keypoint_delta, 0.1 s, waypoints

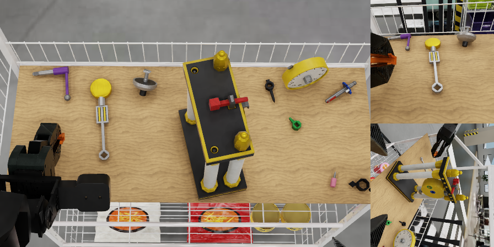R 230 842 185, -72 35 60, 65 1 76, 90. L -226 964 346, 4 69 72, -2 72 -69, 1. Camera 1025, 0 94 35, 100 0 0

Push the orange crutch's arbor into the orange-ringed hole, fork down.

R500500499504501504498501498 L499513505503497503503504497
